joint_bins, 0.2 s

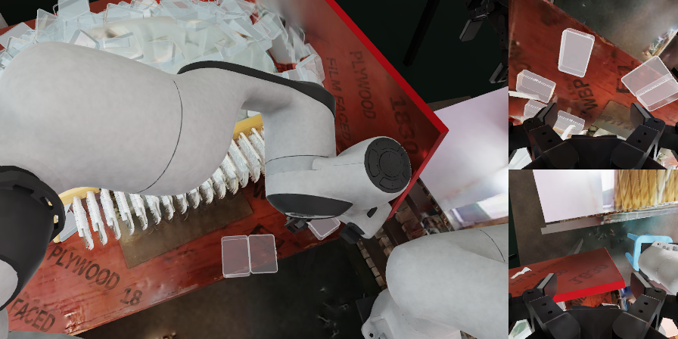R joints -4 -47 -11 -137 -8 91 34, 286 -416 431, -1 0 -100, -100 -1 1, 85. L joints -16 11 -55 -132 41 131 -4, 229 -150 157, 34 11 -93, -61 79 -13, 85. Camera -111 29 900, 50 -11 -86, -22 -98 0

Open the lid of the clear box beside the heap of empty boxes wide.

128 128 128 128 128 128 128 255 112 147 139 140 146 120 128 255
